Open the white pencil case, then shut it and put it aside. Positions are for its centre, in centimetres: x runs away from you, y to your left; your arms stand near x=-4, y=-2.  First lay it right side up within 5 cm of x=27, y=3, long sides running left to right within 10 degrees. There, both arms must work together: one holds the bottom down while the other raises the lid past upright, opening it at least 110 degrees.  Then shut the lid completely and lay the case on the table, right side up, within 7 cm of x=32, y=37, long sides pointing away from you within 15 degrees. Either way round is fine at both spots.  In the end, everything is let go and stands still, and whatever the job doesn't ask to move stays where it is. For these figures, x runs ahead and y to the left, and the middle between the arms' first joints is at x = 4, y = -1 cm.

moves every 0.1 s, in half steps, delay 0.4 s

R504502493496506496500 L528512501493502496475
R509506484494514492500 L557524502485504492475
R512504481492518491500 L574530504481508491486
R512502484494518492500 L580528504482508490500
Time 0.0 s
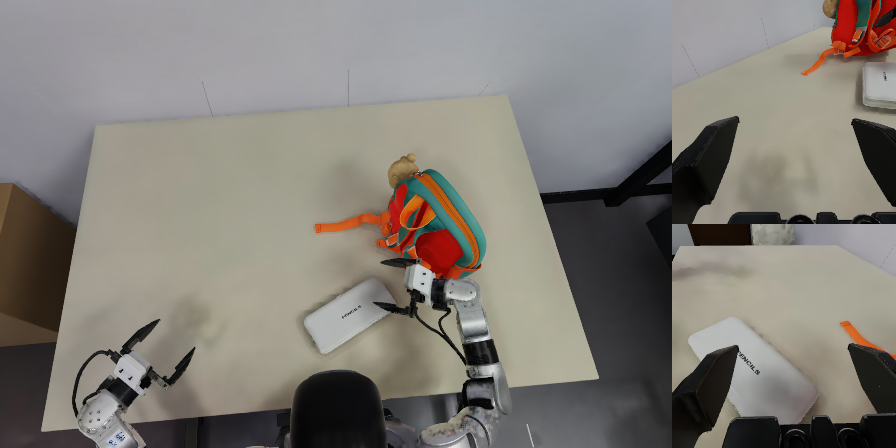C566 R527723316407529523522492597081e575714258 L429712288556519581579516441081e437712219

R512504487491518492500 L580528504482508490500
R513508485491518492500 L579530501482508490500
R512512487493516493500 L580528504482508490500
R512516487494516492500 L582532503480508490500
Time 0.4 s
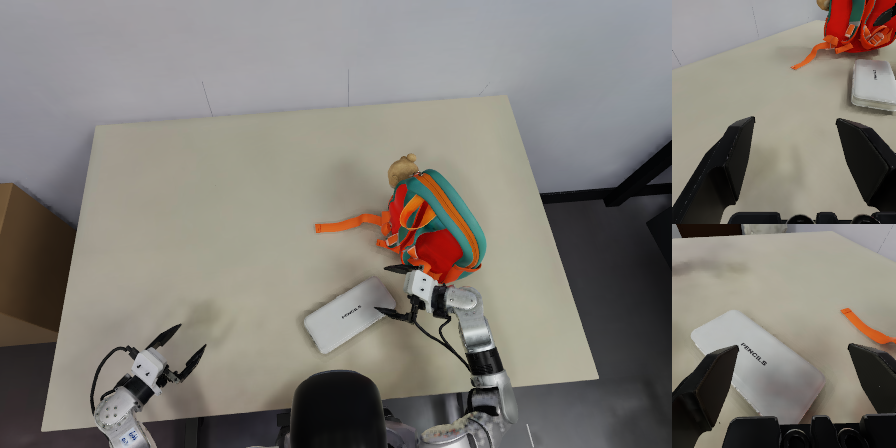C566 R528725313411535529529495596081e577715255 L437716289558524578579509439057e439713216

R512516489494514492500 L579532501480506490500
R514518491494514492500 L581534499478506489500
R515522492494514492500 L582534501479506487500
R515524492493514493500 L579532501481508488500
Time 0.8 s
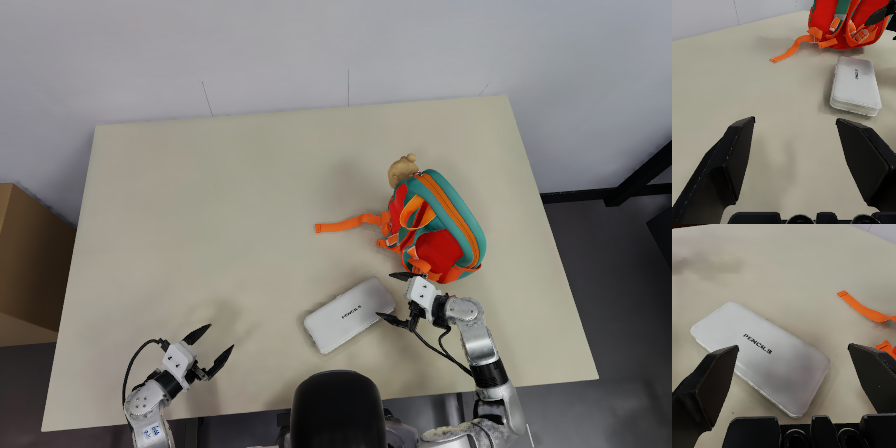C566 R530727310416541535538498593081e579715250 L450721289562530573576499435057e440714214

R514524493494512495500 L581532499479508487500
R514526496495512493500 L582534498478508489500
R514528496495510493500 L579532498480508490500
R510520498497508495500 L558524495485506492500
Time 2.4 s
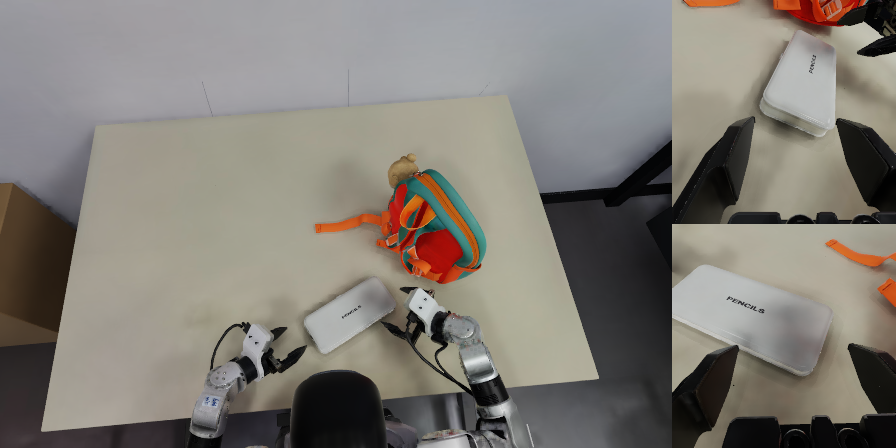C566 R535739307427552545553501585081e579717243 L484736291572542556569468435057e445722222

R504506498 L510500498
R503506497 L510498498
R504506498 L508498499
R503504500 L508498499
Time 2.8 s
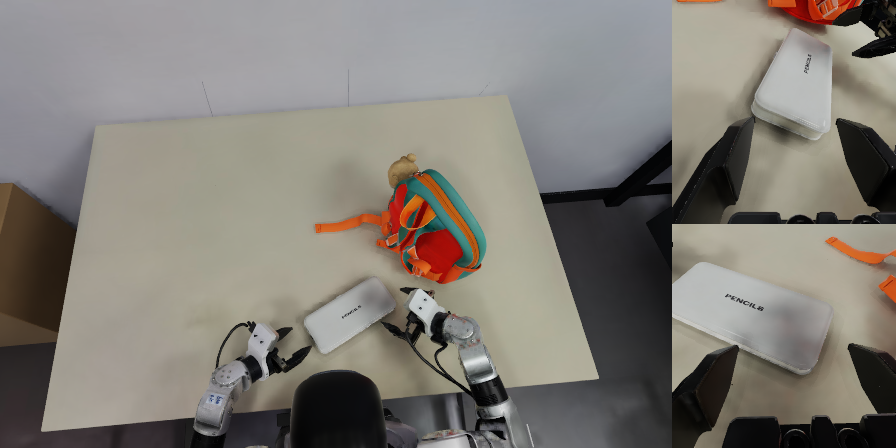C566 R536740307427552545553501584081e579717243 L487737291573542554568467434057e445722223

R503504500 L508498499
R503504500 L507498498
R501504499 L508498497
R501504499 L508498497
R501504499 L508498497
R501504499 L508498499
R501504499 L508496499
R501504499 L508498499
L508498497
L508498497
L508498497
R501526499 L513518501
R499550499 L517538505
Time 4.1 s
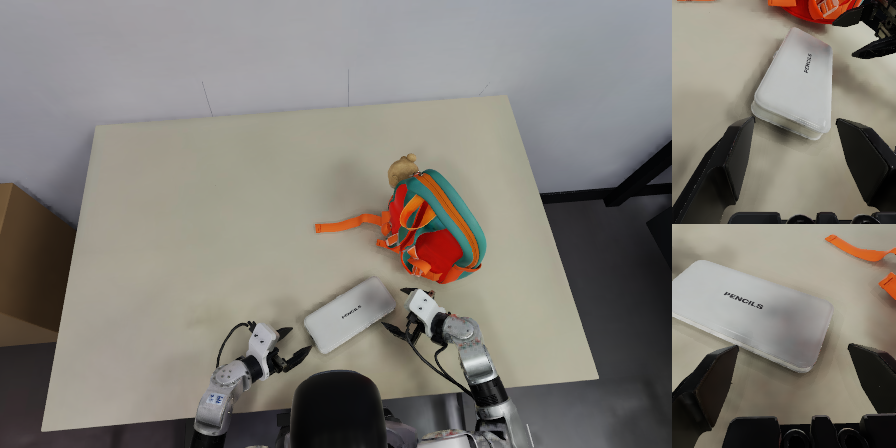C566 R536740307428552545554501584081e579717243 L487737291573542554568466435057e446722223

R497552497 L519542506
R494540498 L520534504
R491520495 L523516504
R490508494 L523504507
R487502491 L523500510
R484500491 L522500509
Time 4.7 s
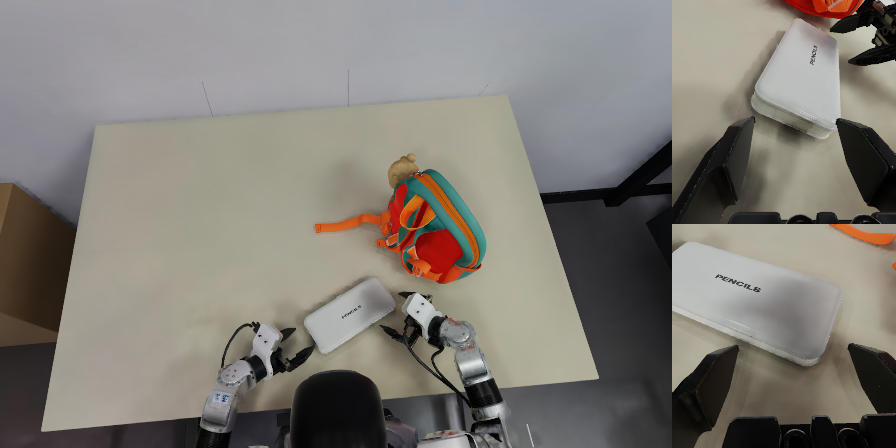C566 R535747307428552545554502584081e577719241 L488743292573541554567465435057e447724223

R481498491 L527500508
R478496491 L533500508
R476494479500496500500 L516500500499508499500
R474492466499488501500 L495498490500514497500
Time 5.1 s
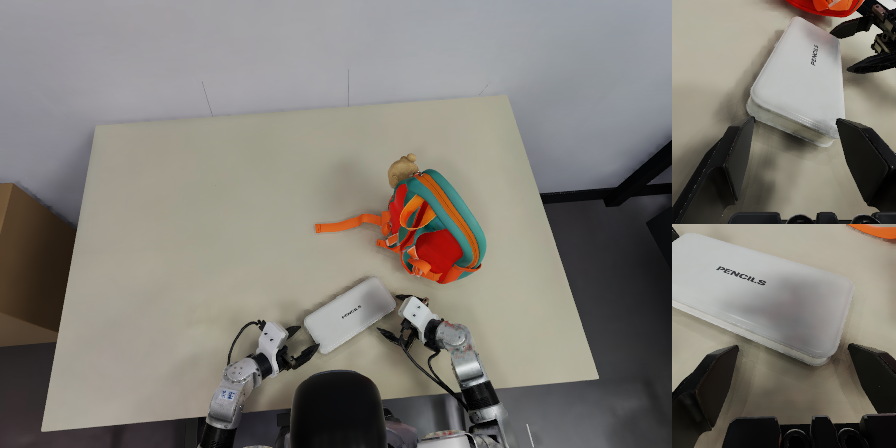C566 R534749306428552546554501584081e576720241 L491744293574541554567466434057e448725225

R463492446499478501500 L475496480500524497500
R455492436499472504500 L463494478500526494500
R447492427499468504500 L450494478501530496500
R446492425502466504500 L448492478502532494500
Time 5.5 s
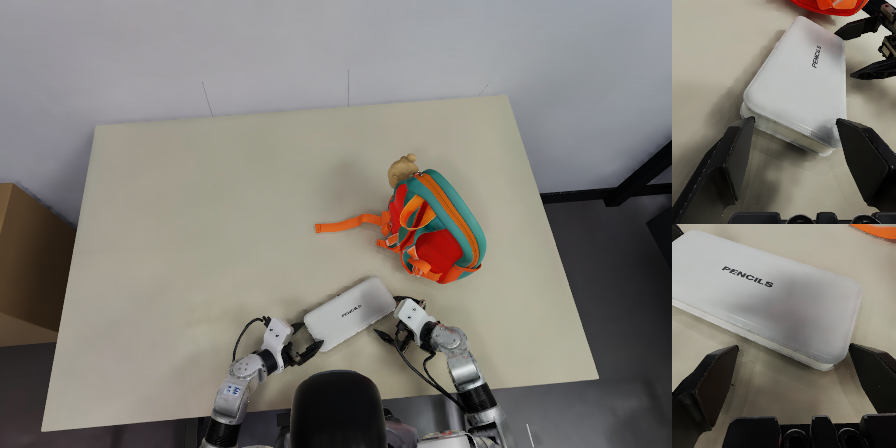C566 R532749305430554547556500583081e576720239 L492745295573542553567466434057e449725227

R443492420502464504500 L445492478502532494500
R441492419502464504500 L446492479502532494500
R444492421500466503500 L448494481503532497500
R444492424500468503500 L451494480503530497500
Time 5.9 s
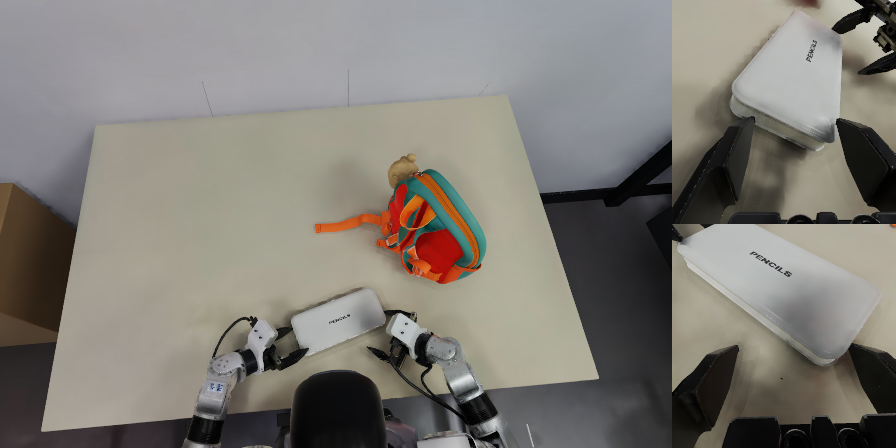C566 R527749295425554537544501590081e577719236 L484745291580543541557465425057e443720227

R452496436499472504500 L462496483503526497500
R458500445499476504500 L471498482501524496500
R489498464500480506500 L472496489501516496500
R517498478499480504500 L471496493500510497500e488480516
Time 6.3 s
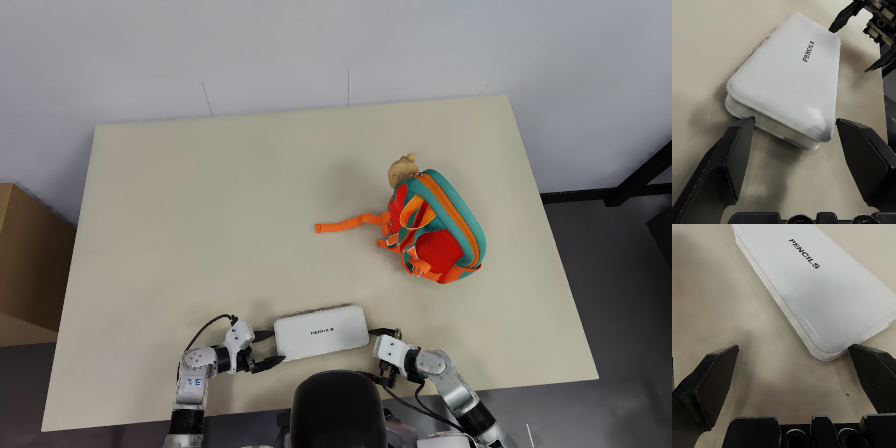C566 R519748283419554523528501596081e578719233 L473745288587542527543465417057e438716230

R532496518499486504500 L477496499e485476511
R536494553499494501500 L483494501
R529492563499496504500 L493496502
R520496568 L493494502
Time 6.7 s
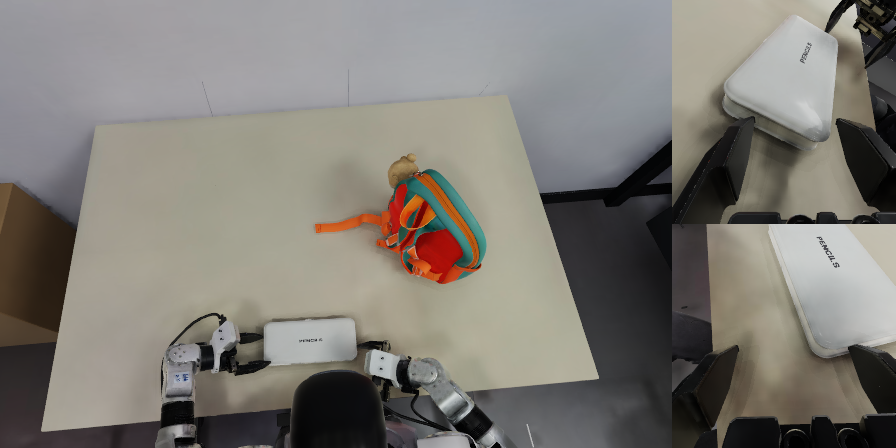C566 R515748276417554513516501599081e578718233 L467744285590541517533465412057e437714233

R509498575 L495492503
R502500571 L496492502e490482505
R502502549 L497492503e490482505
R498504538 L499494504
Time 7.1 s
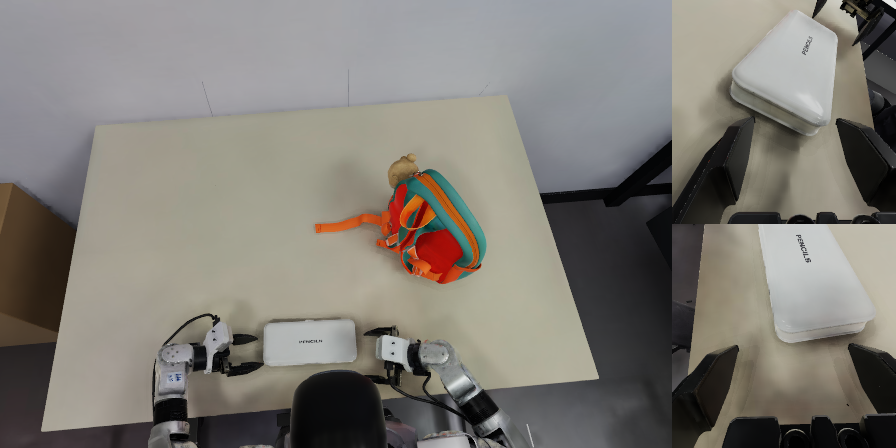C566 R520748284416553509510500599081e579717239 L464745285590541516532464412057e435711234

R495502536 L503496505
R494502534 L500494506
R496502529 L500494506
R496502523 L500494506
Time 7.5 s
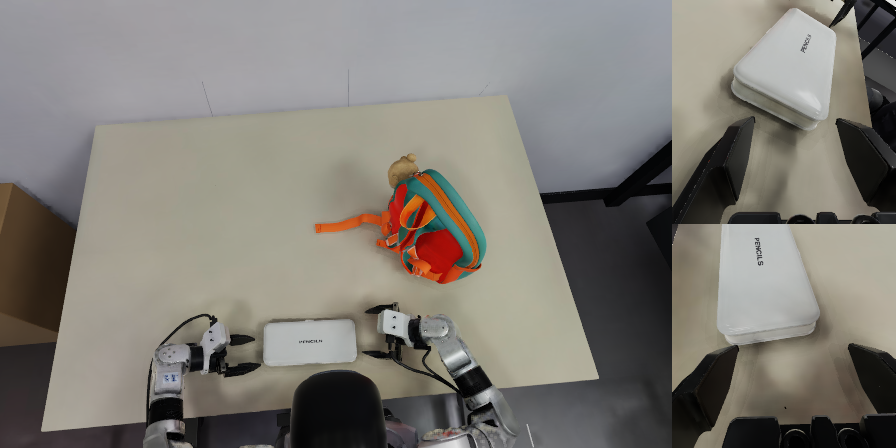C566 R521747295415552509511501599081e576718248 L463744284590542515531465412057e434709235

R496500520 L500494506e492484506
R495500517 L502494504e492484506
R495498517 L502496504
R495498517 L504496504
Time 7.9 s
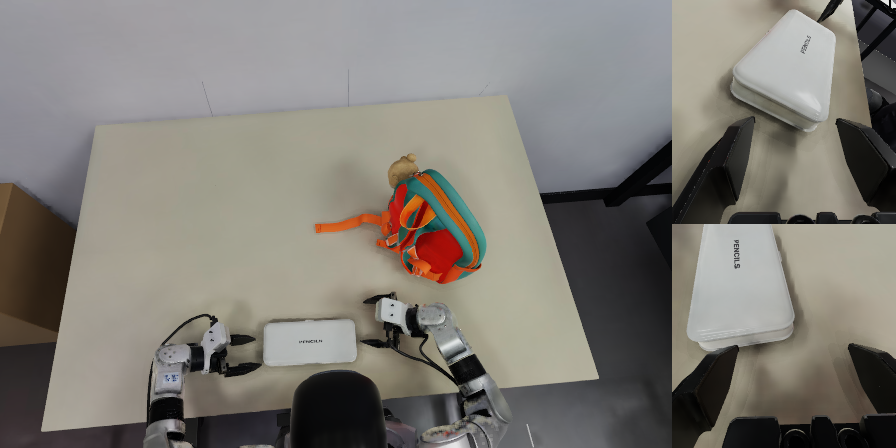C566 R520748301415552508511501599081e574718253 L463744284590541515531464412057e434709235

R497496516 L500496506
R496496510 L500494506
R498496506 L500494506
R497496503 L500494506
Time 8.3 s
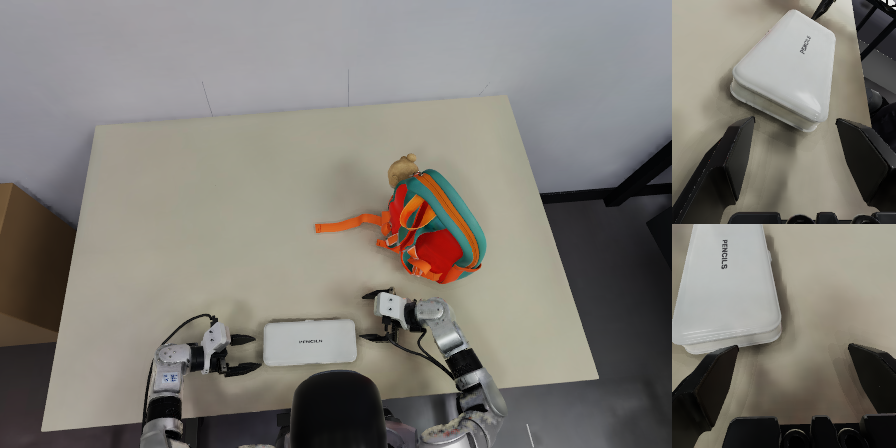C566 R519748304415552508511502599081e572718256 L463744284590541515531464412057e433707235

R497494503 L500496506
R496494502 L499496504
R496494502 L499494504
R496494502 L500494506
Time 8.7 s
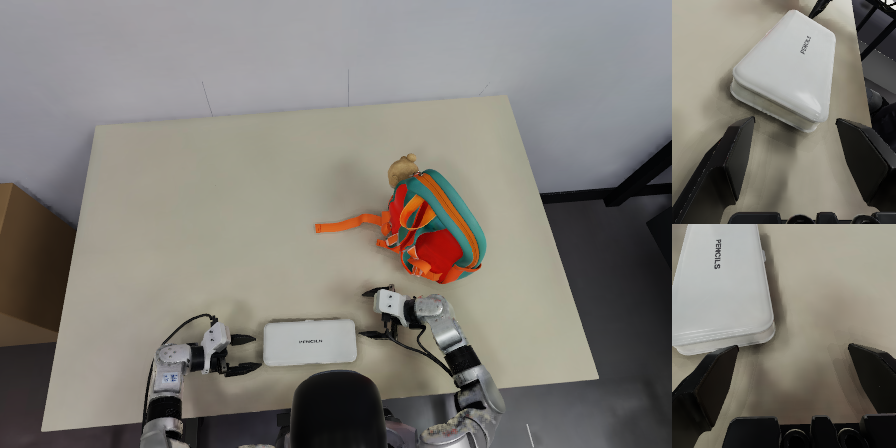C566 R520749305415553508511502599081e572718257 L463744284590541515531464412057e433707235

R496494502 L500494506
R496494502 L500494506
R497494503 L500494506
R497496503 L502494504
L502496504
L500496503
L500496503
L500496503
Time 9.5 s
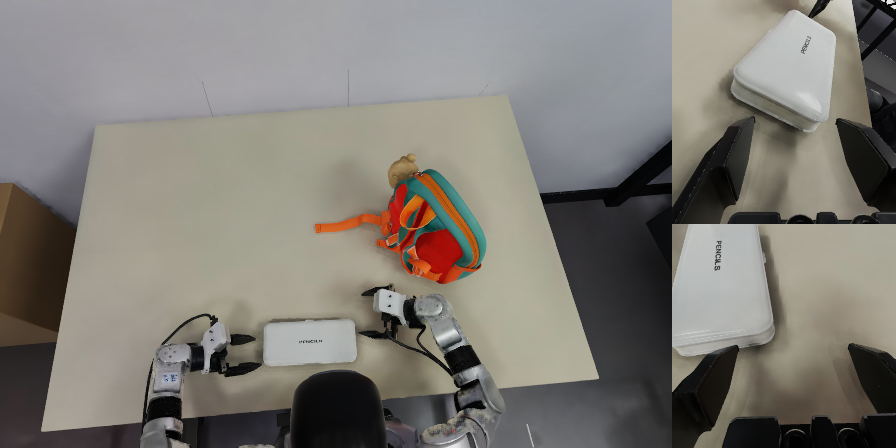C566 R519748305415552508511501599081e572718257 L463744285590541515531465412057e433707235

L500496503
L500496503
L500496503
L500498503
hold
